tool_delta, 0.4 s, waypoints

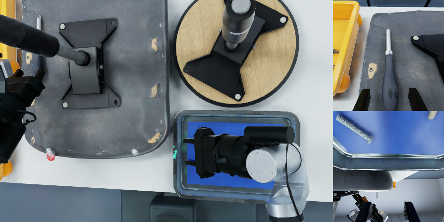R -78 764 -149, -78 62 -7, 7 -2 -100, 43. L -532 757 61, 0 70 71, 100 1 0, 55. Camera 866, -18 98 -6, 98 18 0

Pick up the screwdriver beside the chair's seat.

R500500500500500500501 L484502528500500500501
